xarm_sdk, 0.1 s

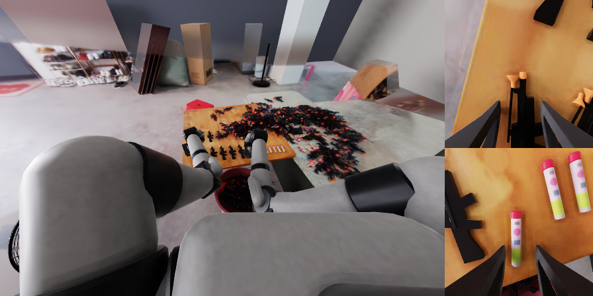R 571 -103 507, 34 -8 -94, -17 -99 2, 32. L 614 255 503, 38 20 -90, 44 -90 -1, 42. Base. Camera 62 64 1108, 70 1 -72, 0 -100 -1
right.set_servo_cartesian([571.2, -103.0, 506.5, 178.5, -20.5, -9.0])
right.set_gripper_position(301)
left.set_servo_cartesian([614.3, 254.6, 503.3, -179.3, -25.3, 26.0])
left.set_gripper_position(395)
base.move(0.0, 0.0, 0.0)

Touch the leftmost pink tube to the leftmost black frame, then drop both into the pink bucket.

right.set_servo_cartesian([570.2, -100.0, 503.1, 179.1, -20.0, -9.2])
right.set_gripper_position(82)
left.set_servo_cartesian([615.3, 258.7, 503.5, -179.6, -25.8, 26.4])
left.set_gripper_position(147)
base.move(-0.3, 0.0, 0.0)
